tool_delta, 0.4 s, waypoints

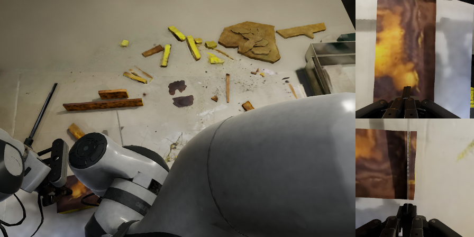R -134 714 73, 5 99 -13, 96 -1 27, 17. L -329 715 101, 23 95 -19, 24 -24 -94, 0. Camera 772, 0 90 43, 100 0 0

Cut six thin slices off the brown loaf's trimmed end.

R504491513500499500483 L506488508500503500499
